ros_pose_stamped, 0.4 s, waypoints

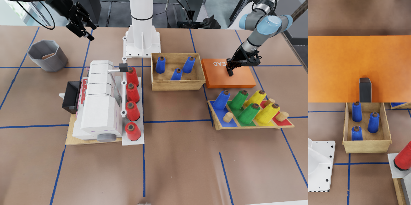R 264 -216 302, 0 49 -87, 100 -2 -1, 70. L 281 570 57, 1 0 -100, -2 -100 0, 17. Camera 801 6 705, -41 7 -91, 6 100 5
right_pose: {position: {x: 0.2643, y: -0.2164, z: 0.3020}, orientation: {x: -0.692, y: -0.676, z: -0.180, w: 0.181}}
right_gripper: {position: 0.0699}
left_pose: {position: {x: 0.2813, y: 0.5696, z: 0.0572}, orientation: {x: -1.000, y: 0.009, z: -0.003, w: 0.001}}
left_gripper: {position: 0.0171}

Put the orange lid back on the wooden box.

right_pose: {position: {x: 0.2642, y: -0.2164, z: 0.3022}, orientation: {x: -0.692, y: -0.675, z: -0.180, w: 0.181}}
left_pose: {position: {x: 0.2821, y: 0.5507, z: 0.1729}, orientation: {x: -1.000, y: 0.010, z: -0.003, w: 0.001}}
left_gripper: {position: 0.0003}
